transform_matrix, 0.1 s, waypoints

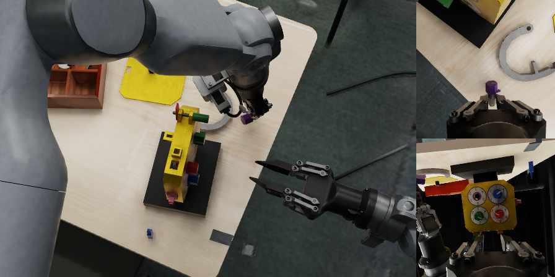R 417 75 157, -6 100 1, -99 -6 10, 31. L 570 134 34, 10 -11 -99, 63 77 -2, 14. Camera 108 33 1015, 35 15 -92, 40 -92 0
right matrix: -0.102 -0.993 -0.063 0.417 0.004 -0.063 0.998 0.075 -0.995 0.102 0.010 0.157; gripper: 0.031
left matrix: -0.766 0.634 0.102 0.570 0.626 0.773 -0.107 0.134 -0.147 -0.018 -0.989 0.034; gripper: 0.014

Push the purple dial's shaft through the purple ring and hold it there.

right matrix: -0.199 -0.978 0.069 0.419 0.014 0.067 0.998 0.076 -0.980 0.200 0.000 0.155; gripper: 0.032
left matrix: -0.840 0.536 0.085 0.564 0.531 0.844 -0.069 0.129 -0.109 -0.013 -0.994 0.042; gripper: 0.000
